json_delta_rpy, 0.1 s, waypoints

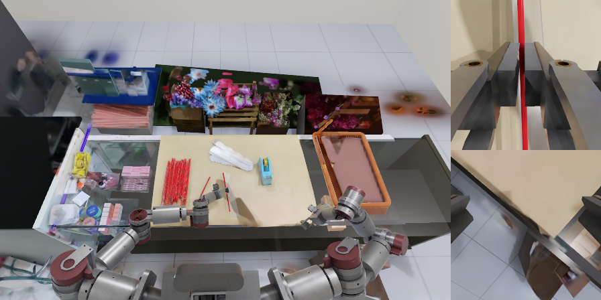R 316 -460 138, 30 2 -96, 64 -74 18, 82. L 500 -60 44, 52 -33 -79, 8 -90 43, 4. Camera -83 -20 1325, 55 -3 -83, -2 -100 2

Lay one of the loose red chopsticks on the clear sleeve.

{"right": {"position": {"x": -0.2, "y": 0.2, "z": 0.0}, "rotation": {"roll": 0.0, "pitch": 0.0, "yaw": 0.1}}, "left": {"position": {"x": -0.4, "y": -14.3, "z": 4.7}, "rotation": {"roll": -1.8, "pitch": 0.0, "yaw": 1.4}, "grip": 0.01}}
